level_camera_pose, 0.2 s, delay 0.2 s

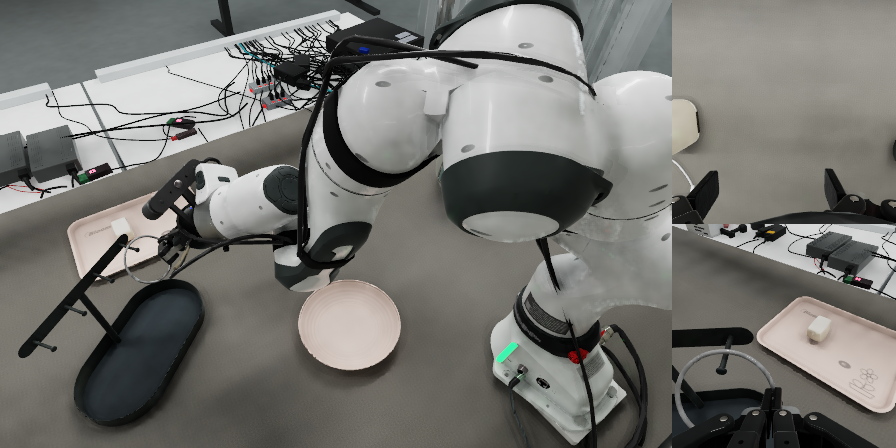R -320 601 529, -73 62 28, 36 0 93, 5. L -808 354 243, 0 100 -8, 83 5 55, 89. Camera 779, 0 72 69, 100 1 0
R420650382427562528536500593005 L298589311500600492583505555089

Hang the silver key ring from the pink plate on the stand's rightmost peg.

R419651383427562528536500593020
